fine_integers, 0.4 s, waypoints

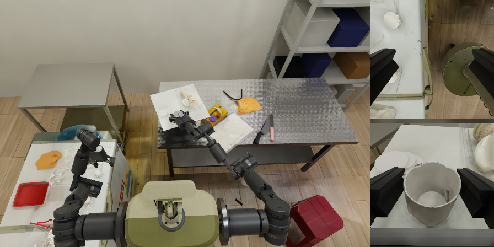R 736 -12 259, 80 33 -50, 38 -92 1, 59. L 398 418 210, -3 -3 -100, 2 -100 3, 78. Camera -172 -39 1461, 57 -2 -82, -3 -100 0
73566,-1165,25910,-25145,-5056,-14583,5886,39793,41771,20984,31145,322,-546,7760

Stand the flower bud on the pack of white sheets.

73009,-1257,27712,-25142,-5047,-14598,5764,39792,41771,20984,31145,322,-546,7760
